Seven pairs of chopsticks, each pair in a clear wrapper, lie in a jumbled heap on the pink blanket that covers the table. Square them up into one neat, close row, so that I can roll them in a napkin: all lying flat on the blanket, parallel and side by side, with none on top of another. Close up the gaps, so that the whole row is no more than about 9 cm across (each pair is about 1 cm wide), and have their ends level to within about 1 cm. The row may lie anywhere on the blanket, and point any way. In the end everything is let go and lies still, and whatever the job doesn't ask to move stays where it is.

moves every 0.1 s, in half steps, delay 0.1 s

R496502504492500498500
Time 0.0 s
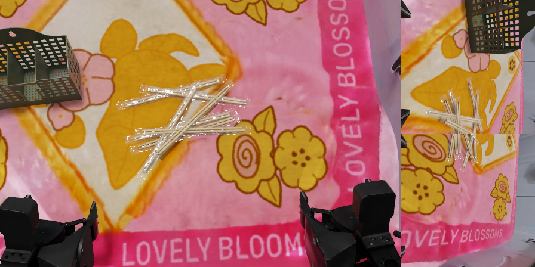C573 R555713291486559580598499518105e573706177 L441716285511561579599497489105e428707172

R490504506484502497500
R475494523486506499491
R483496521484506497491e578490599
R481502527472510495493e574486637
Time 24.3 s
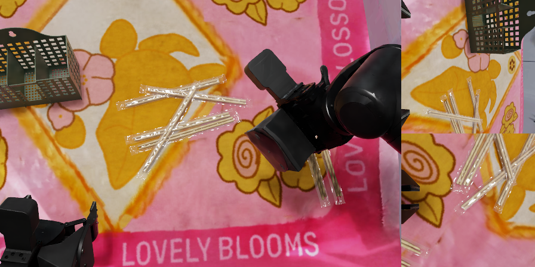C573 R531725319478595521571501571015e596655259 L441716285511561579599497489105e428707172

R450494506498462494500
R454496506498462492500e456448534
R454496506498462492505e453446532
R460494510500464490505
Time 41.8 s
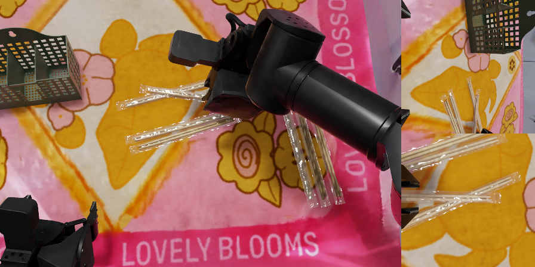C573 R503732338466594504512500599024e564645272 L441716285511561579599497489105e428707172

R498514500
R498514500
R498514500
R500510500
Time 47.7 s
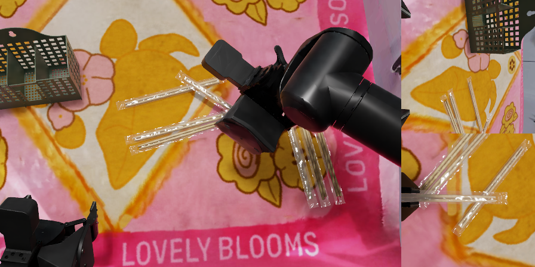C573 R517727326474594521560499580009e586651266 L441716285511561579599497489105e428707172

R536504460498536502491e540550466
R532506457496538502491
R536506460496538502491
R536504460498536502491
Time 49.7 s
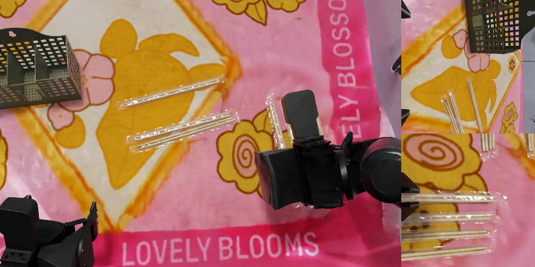C573 R540733303493595532598500521009e611665241 L441716285511561579599497489105e428707172

hold
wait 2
R500508494
R502514490
R504516492
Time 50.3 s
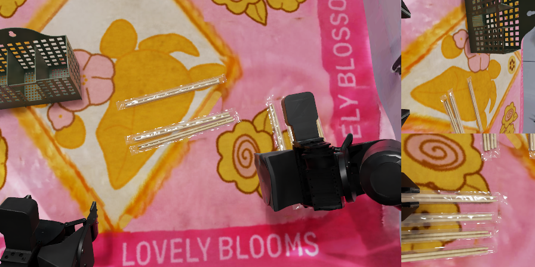C573 R540734303493595532598500521009e611665241 L441716285511561579599497489105e428707172

R502514496
R500508498
R500504498
R498502498500500500514
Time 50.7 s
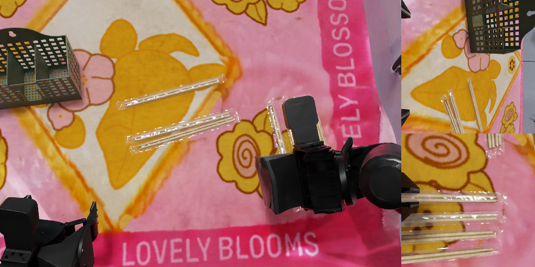C573 R541736302493595532598500521009e611666240 L441716285511561579599497489105e428707172

R498502498500500500505
hold
hold
hold
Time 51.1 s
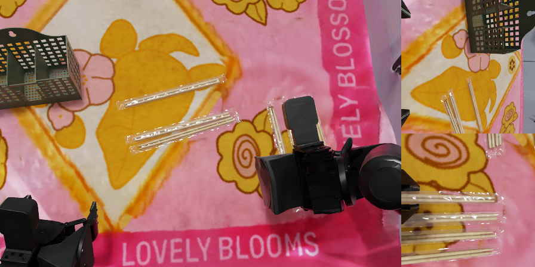C573 R541736302493595532598500521015e611666240 L441716285511561579599497489105e428707172

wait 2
R496478504500498500500
R494456506500494500500
R477458523502480500500
R464472536502466498500
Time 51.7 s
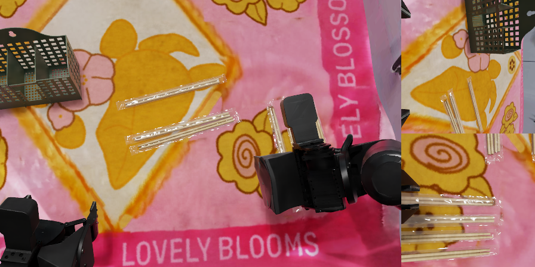C573 R540733302493595531597500523015e611665241 L441716285511561579599497489105e428707172

R458480542502462498500
R460480542504464498500
R460482542504464498500
R458482540502464498500
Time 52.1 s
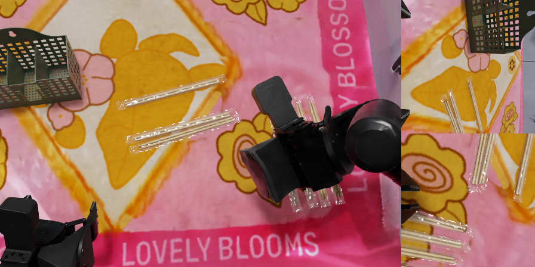C573 R531729309485595529586499551015e602662251 L441716285511561579599497489105e428707172

R460484540502464498500
R460488540504462498500
R460492538504464498500
R458492536502464498500
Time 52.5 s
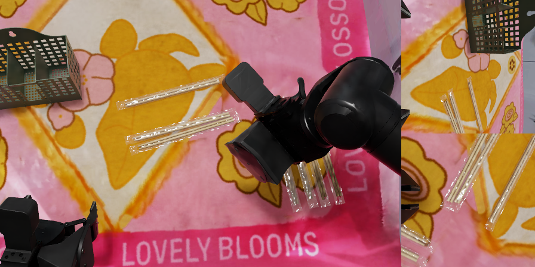C573 R523727317478594525569497572015e593658259 L441716285511561579599497489105e428707172

R460494534502462498500
R460494536504462498500
R462496536504464496505
R464498536504464496505
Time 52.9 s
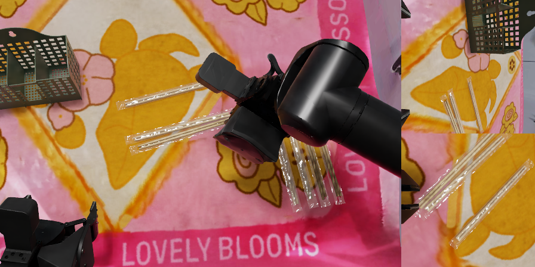C573 R514726323472594519549497587015e586653265 L441716285511561579599497489105e428707172

R464498538504462498505
R466500539504462498500
R466500539504464496500
R466500537502464496500
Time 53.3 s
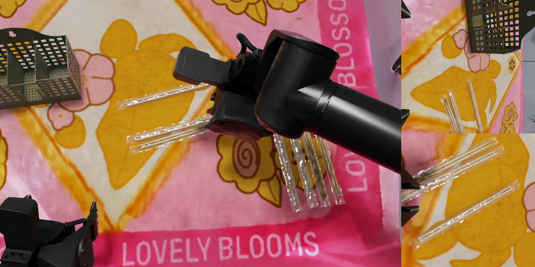C573 R505726330467594512519494598020e577647270 L441716285511561579599497489105e428707172

R464498538502464498500
R470500539504468500500
R483500525504482500500
R487500521502486498505
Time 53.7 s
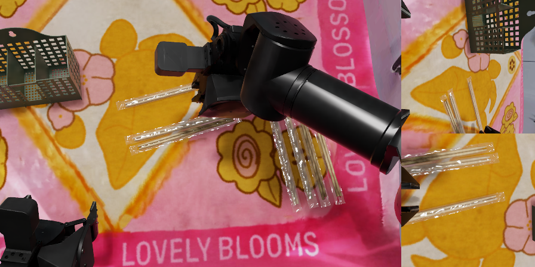C573 R497726337465594505494493600020e566646272 L441716285511561579599497489105e428707172

R483500519500482500505
R481500519502484500500
R489504516502488500500
R492502510500492500500
